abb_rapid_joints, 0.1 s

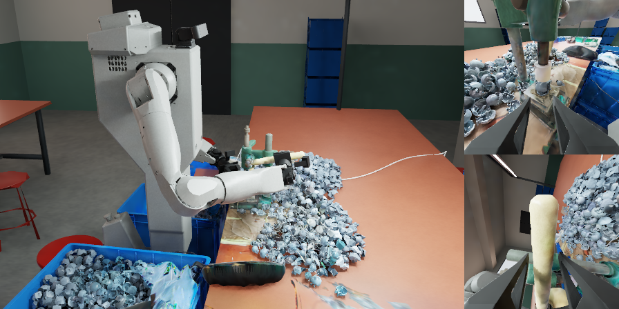R joints -30 -43 56 98 -116 -43 20, 491 41 260, -1 100 0, 20 1 -98, 51. L joints -45 25 2 -117 12 -12 40, 286 166 101, 61 -77 -19, -78 -62 0, 38. Camera 466 -1688 899, -10 93 -34, 99 11 0
T_ROB_R: MoveAbsJ [-30.0,-42.6,55.8,98.4,-115.7,-42.6,20.2], vmax, fine, tool0;
T_ROB_R: g_MoveTo 51.0;
T_ROB_L: MoveAbsJ [-45.5,24.5,2.2,-117.0,12.0,-11.5,40.1], vmax, fine, tool0;
T_ROB_L: g_MoveTo 38.2;

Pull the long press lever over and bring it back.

T_ROB_R: g_MoveTo 52.0;
T_ROB_L: g_MoveTo 39.6;
